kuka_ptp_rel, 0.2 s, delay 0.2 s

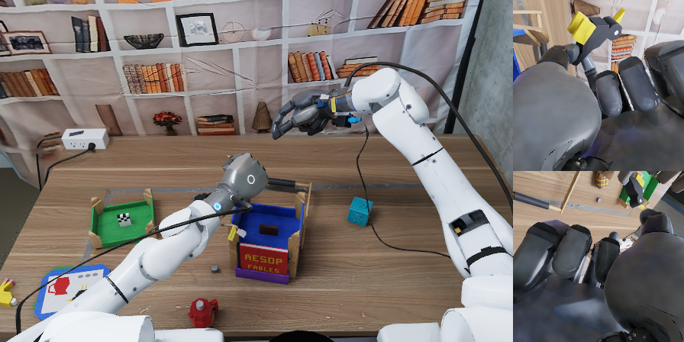R joints -11 -31 -28 -100 -7 -40 59, 614 -22 337, -31 65 -69, -91 1 41, 37, tips -63 -140 232, -60 -187 231, -28 -136 138, -7 -141 132, 7 -152 120. L joints 44 46 36 -123 104 -2 -9, 582 55 230, 83 20 -53, 52 -61 59, 4, tips -57 161 215, -59 175 217, -32 148 126, -15 158 120, 5 162 111. Camera -182 47 963, 73 -2 -68, -4 -100 -1

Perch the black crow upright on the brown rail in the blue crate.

R: GRIP(38.8)
L: PTP_REL {A1 -0.55, A2 -0.42, A3 0.79, A4 0.43, A5 1.26, A6 0.26, A7 1.10}
L: GRIP(0.0)
